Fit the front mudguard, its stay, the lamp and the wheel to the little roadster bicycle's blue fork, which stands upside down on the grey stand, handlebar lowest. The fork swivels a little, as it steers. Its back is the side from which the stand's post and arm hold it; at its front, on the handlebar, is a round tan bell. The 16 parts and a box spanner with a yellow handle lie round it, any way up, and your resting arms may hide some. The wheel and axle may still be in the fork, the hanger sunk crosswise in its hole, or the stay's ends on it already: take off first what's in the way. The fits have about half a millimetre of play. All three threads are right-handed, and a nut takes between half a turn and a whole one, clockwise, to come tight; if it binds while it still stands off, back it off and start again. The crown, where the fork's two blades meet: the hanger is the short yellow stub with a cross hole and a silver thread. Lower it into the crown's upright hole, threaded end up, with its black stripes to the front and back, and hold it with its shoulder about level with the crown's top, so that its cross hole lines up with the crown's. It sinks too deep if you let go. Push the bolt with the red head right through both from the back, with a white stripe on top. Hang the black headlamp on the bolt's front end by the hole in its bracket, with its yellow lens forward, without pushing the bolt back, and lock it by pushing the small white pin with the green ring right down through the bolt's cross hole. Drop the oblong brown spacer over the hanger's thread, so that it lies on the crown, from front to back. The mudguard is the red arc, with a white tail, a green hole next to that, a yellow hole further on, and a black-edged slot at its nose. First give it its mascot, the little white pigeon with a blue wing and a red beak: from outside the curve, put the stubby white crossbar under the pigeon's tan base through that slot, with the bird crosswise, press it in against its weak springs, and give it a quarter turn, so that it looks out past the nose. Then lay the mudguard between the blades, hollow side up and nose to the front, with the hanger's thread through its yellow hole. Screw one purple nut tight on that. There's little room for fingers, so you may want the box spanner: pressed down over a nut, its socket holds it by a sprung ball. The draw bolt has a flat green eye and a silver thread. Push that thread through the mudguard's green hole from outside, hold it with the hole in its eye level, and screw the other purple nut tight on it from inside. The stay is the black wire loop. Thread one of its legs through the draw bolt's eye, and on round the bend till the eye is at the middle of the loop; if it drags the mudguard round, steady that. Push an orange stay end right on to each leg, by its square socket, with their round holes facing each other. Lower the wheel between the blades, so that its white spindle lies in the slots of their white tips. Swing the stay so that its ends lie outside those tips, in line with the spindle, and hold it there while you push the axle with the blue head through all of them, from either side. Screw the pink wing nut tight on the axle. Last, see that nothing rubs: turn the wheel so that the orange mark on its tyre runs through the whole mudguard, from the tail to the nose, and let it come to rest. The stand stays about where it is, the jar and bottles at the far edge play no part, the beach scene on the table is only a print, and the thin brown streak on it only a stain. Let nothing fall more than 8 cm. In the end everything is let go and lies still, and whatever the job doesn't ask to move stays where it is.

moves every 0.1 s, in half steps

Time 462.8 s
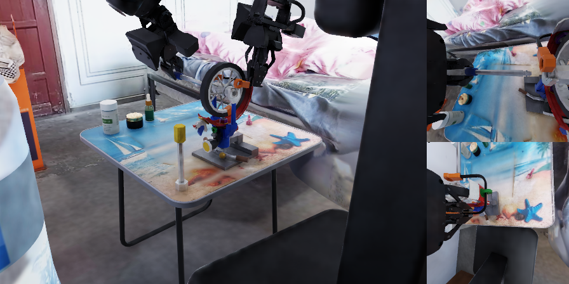C524 R528567486480597483563500423005e595484533 L474571528519584551434550444019e461485426

R498500500503500496496
Re480480499
R496500503504500499496e482478500
R498502502504500499496
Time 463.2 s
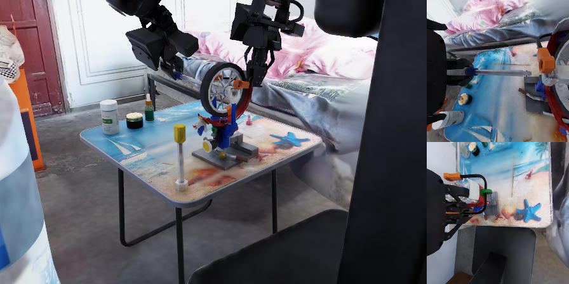C524 R528567486482597485563500422005e592481532 L474571528519584551434550444019e461485426

R500502500503500496496
hold
R498502502503500496496
Re480482497
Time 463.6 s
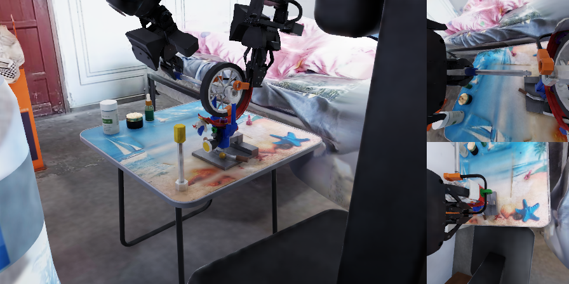C524 R528567486484598486563500422005e590481532 L474571528519584551434550444019e461485426

R498502500504500497496e478480497
R498502502507500495496
R500502502505498495496
R500502502
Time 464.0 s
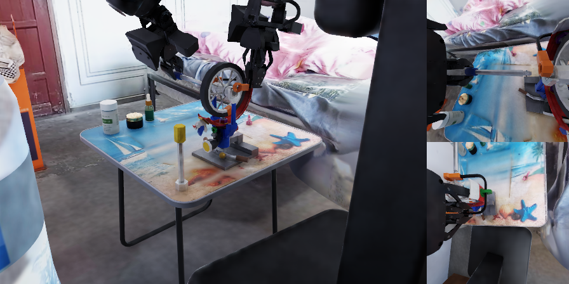C524 R528568486487599489563500423005e586479531 L474571528519584551434550444019e461485426

hold
hold
hold
R498502500505500495496
R498504500509500491496
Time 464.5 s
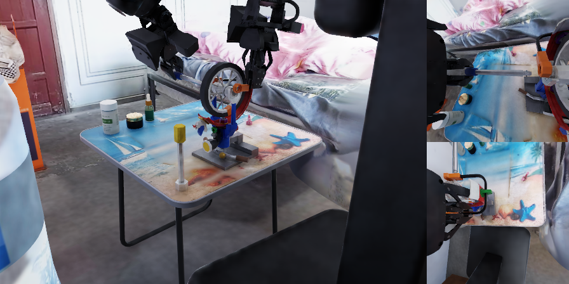C524 R527568486489599491563500423005e583478530 L474571528519584551434550444019e461485426

R498506500512500489496
R498506500510500487496e446474479
R498506500510500487496e450466479
R498504502509500491496
